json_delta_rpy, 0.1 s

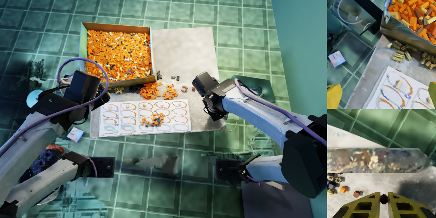R 242 -208 42, 12 -26 -96, -91 -41 0, 7. L 247 286 130, 42 28 -86, 55 -83 0, 94. Camera 60 -4 725, 25 2 -97, 2 -100 -1

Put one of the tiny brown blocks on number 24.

{"right": {"position": {"x": 2.8, "y": 14.8, "z": 0.1}, "rotation": {"roll": 0.1, "pitch": -0.1, "yaw": 0.5}, "grip": 0.02}, "left": {"grip": 1.00}}
